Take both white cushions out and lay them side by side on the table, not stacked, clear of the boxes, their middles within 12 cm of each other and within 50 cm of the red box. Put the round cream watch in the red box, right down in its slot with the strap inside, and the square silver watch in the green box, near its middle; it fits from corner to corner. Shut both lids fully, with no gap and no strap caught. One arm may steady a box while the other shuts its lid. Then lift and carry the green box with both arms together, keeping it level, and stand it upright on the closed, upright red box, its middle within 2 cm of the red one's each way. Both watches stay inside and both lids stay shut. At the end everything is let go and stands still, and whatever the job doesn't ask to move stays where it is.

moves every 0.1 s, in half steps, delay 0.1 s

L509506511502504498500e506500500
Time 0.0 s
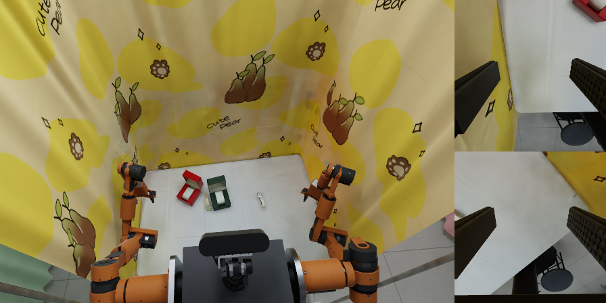C555 R592814387502600498575497434073e588793344 L389811392500600500600500508073e390785341

R502496504 L541520539504516496500e524500506
R502496504 L575536572508530495500e541500509
L603550592512540495500e555500512
L621556601516546495500e565500511
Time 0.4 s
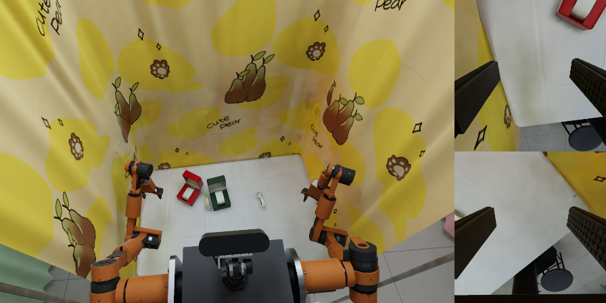C555 R592814387502600498575497434073e588793344 L402818406504600507599497487073e396785341

L629554598518548497500e568498509
L622546585518544499500e562496509
L602534564514536499500e550494506
L565520537508522499500e532494504
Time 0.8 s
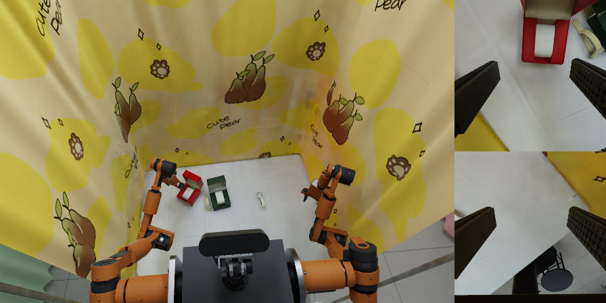C555 R592814387502600498575497434073e588793344 L426829424510598518590499456073e407785342

L527506514504508500500e514496503
L508498505
L504496502
L504496500
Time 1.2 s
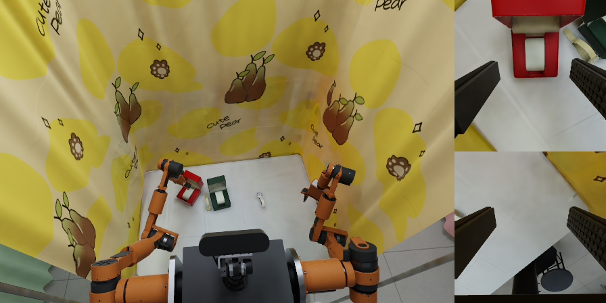C555 R592814387502600498575497434073e588793344 L429830425510598519588500453073e410786342

L504496500
L504498500
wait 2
L505526508e500502498
L515590519e501510488
L519636519e503518480
L513618509e503514482
L506550502e502504494
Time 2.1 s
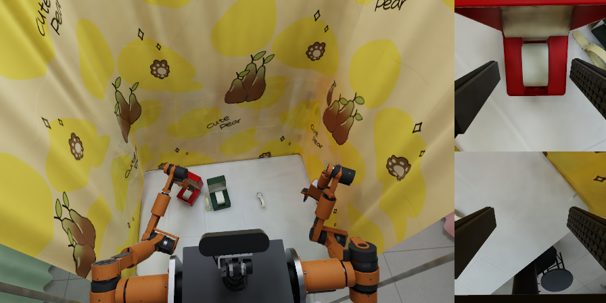C555 R592814387502600498575497434073e588793344 L432853428510598518588500453073e410788340

L502510500
hold
hold
hold
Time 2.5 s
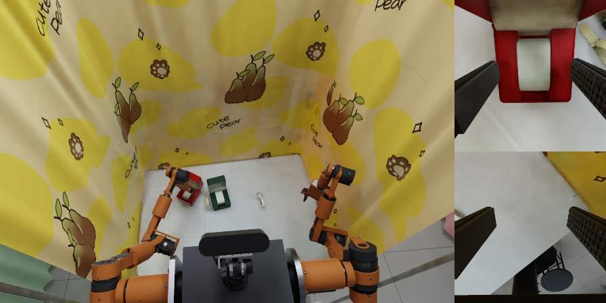C555 R592814387502600498575497434073e587793345 L432854428510598518588500453073e410788339

hold
R493502508500496500500e496500502
R472502528504488498500e487496507
R442502552506476498500e475490514
R408502573510464499500e464484521
R377502589512458497500e454480525
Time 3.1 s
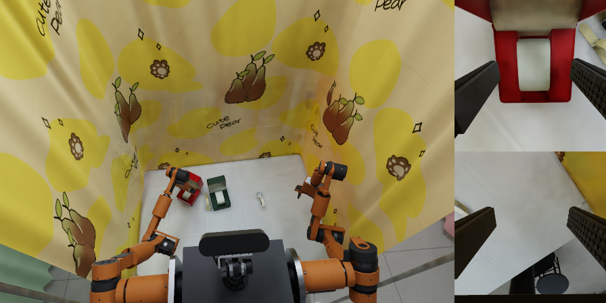C555 R581815397503600503585499448073e582791347 L432853428510598518588500453073e410788339

R345502593514452497500e446474530
R315504586516448499500e442470530
R296506573516446501500e440466530
R285510554514448501500e438460529
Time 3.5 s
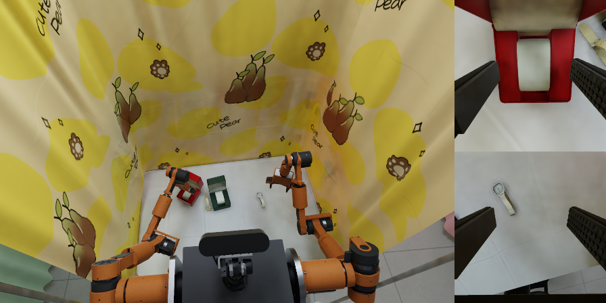C555 R544816415500599514598502482073e571785353 L432853428510598518588500453073e410788339

R285516534512452501500e438456529
R302524513510458501500e444458526
R319530500510464499500e446456522
R346534494508470499500e448458518
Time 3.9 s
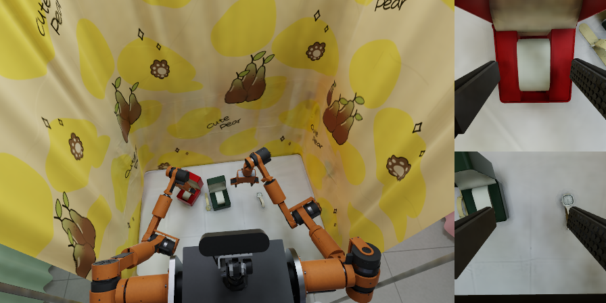C555 R501822419494598521599503514073e559777358 L432853428510598518588500453073e410788339

R378534493506476498500e457462515
R402532495506484498500e463464513
R430526499506490498500e469470510
R452520500504492498500e477478506
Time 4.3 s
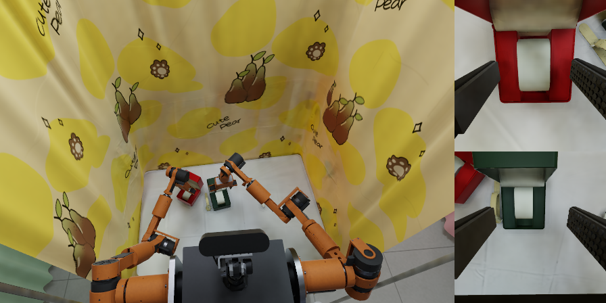C555 R479829418492597525596501527073e552770361 L432853428510598518588500453073e410788339

R476512502e488488503
R492502501e496496502
hold
hold
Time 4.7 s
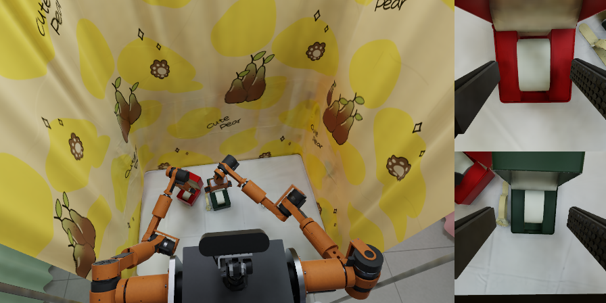C555 R476830418492596525596500529073e549768361 L432853428510598518588500453073e410788339

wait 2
R498528504e500506496
R497592512e499514490
R504634520500504500500e497518486
R511610517e497514488
R506546506e498506494
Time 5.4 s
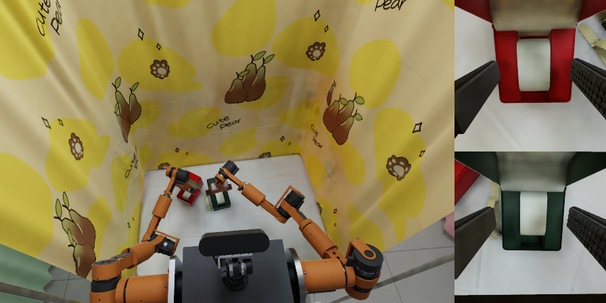C555 R478851422494596526596499526073e549769360 L432853428510598518588500453073e410788339

R500508500
hold
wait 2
L502508502498502500480
L506514506500502500480
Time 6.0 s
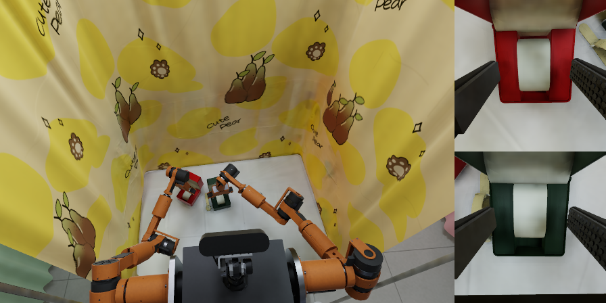C555 R478853421493596525596500526073e549770359 L432854429510598518588500453068e410788339

L505516508500500500485
L504520504e479496506
R496506502500500500479 L502518500e474498504
R494514506500502500479e481502487 L498512502
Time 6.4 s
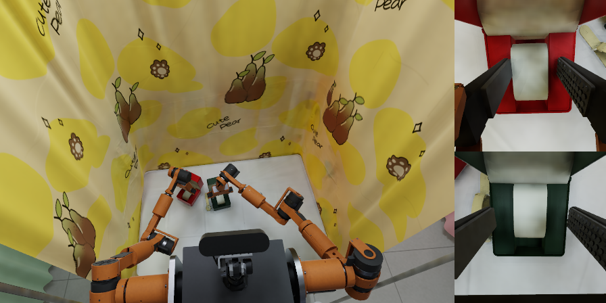C555 R477853421493596526596500527068e548770359 L434858430510598518588500452051e409787340

R496518506500502500485e481502485 L500506502
R496518502
R498514502 L500498500500500500495
R498510502 L500496500500500500495e480498504
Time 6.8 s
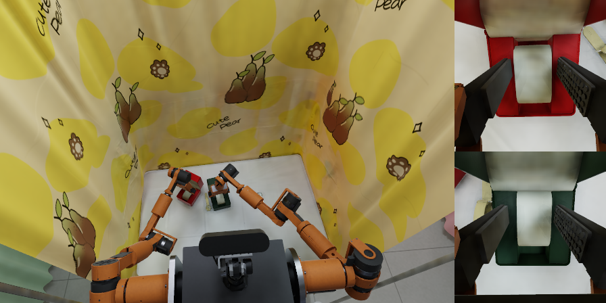C555 R476856423493596526597500526051e545770357 L434858430510598518588500452050e407787341

R500506502 L502494500500500500484e476496504
L498492500500500500487
R500498500500500500495 L498492500500500500474
R500496500500500500495 L500494500500500500483
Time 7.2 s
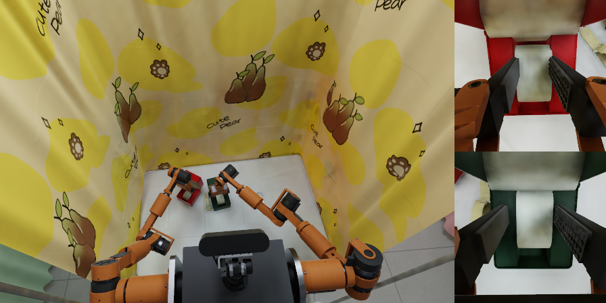C555 R476856424493596526597500526050e545770357 L434857430510598518588500452029e405786341

R500494500500500500484 L500498500500500500488
R500494500500500500487 L500498500500500500488
R500494500500500500475 L500488500500500500488e484496505
R500494500500500500482e497506492 L500478500e481494507
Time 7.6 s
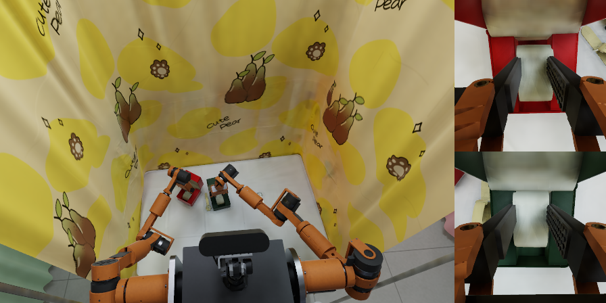C555 R476855423493596526597500526028e545770357 L434856430510598518588500453029e404786342

R500496500500500500488e497506492 L498474500
L500474500
L500472500
L500478500
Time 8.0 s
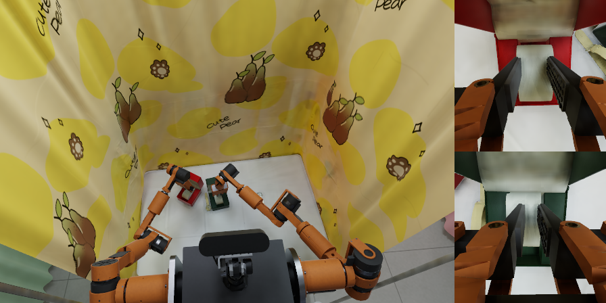C555 R477855424493596526597500526014e544770357 L434850430510598518588500452029e402785343

R500488500 L500472500
R500478500 L500462500
R500466500 L518452479
R500456500 L533448456e499510490
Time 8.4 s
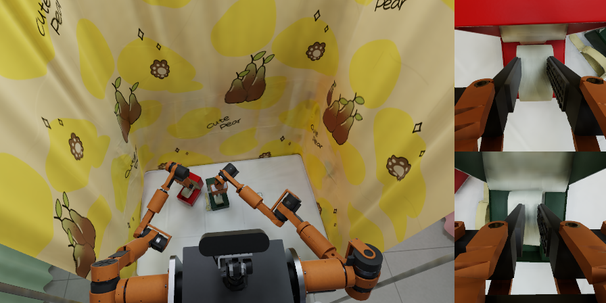C555 R476851423493596526596500527014e545770357 L435842429510598518588500453029e403784344

R500454500 L540448447e501512488
R502456502 L538448447
R506454476e511516493 L538448449
R512450451e519534483 L540448449
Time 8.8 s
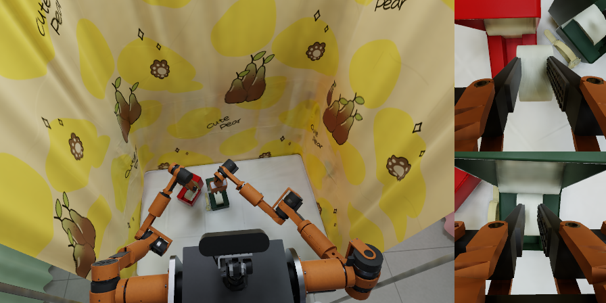C555 R476840422492596527596500527014e547770358 L443830418510598518588500453029e405786342

R515454439 L540448447
R515454439 L540448447e514498503
R514450443 L538446449e509494509
R514450441 L538446449
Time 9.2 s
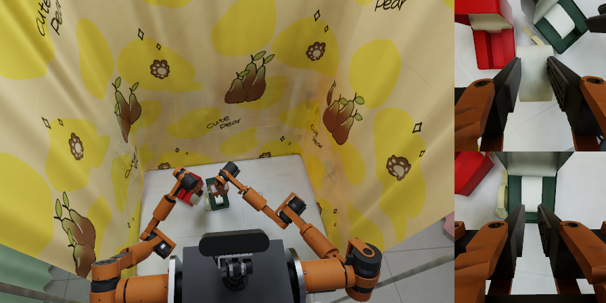C555 R478830408493596526596500527014e550775356 L451820406510598517588500453029e410786342

R508474469 L520470471
R503494492 L507492492
hold
hold
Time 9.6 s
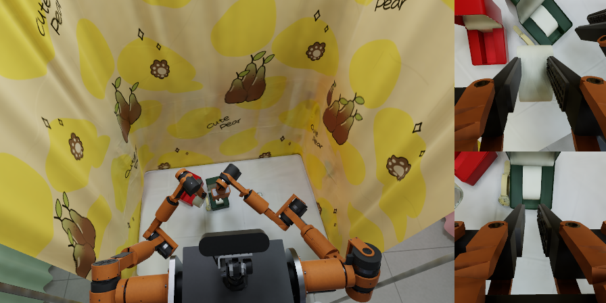C555 R479826404493596526596500527014e551776355 L455815403511598518588499452029e412786343

hold
R499510508500500500539
R497520514500500500539
R495522514502500500528
R495520514502500500509
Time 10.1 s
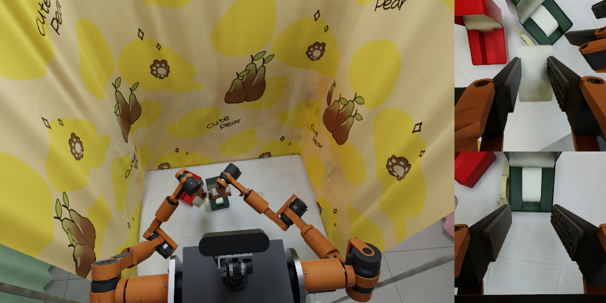C555 R479829406492596527597501526052e551776355 L455815403511598518588499452029e412786343

R497522516
R495522516
R495522514
R495520514
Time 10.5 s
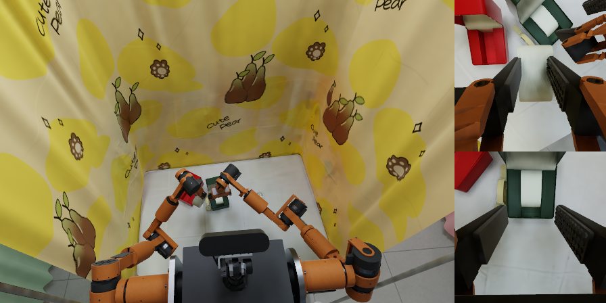C555 R478834409492596526597500526052e550776354 L455815403511598518588499452029e412786343

R497520516
R495522516500502500500
R495522516
R495522516
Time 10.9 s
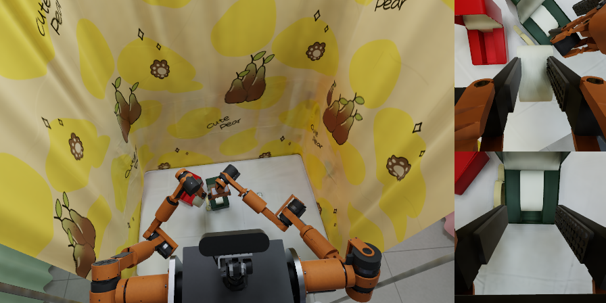C555 R477840412493596526597501525052e549776354 L455815403511598518588499452029e412786343

R495522516
R495520514
R497512508
R497510508
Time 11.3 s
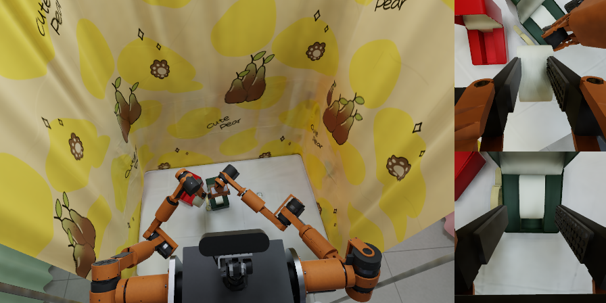C555 R477844415493596526597500525052e548775354 L455815403511598518588499452029e412786343

R497514510502500500500
R497512510
R497512508
R497512508
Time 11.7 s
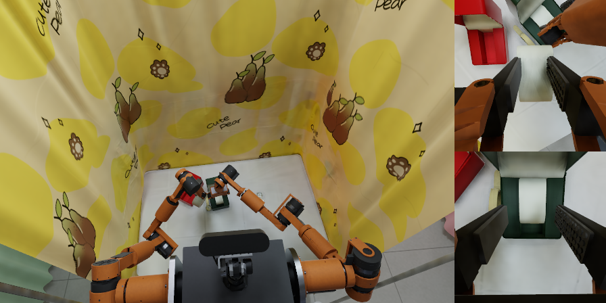C555 R476846417493596527597500525052e547775354 L455815403511598518588499452029e412786343

R497512508
R498510506
R498508506
R498508506
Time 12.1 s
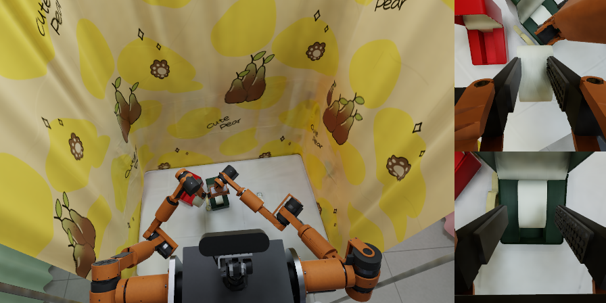C555 R476848418493596527597500525052e546774354 L455815403511598518588499452029e412786343

R498506506
R498506504500502500500
R498506504
R498506504
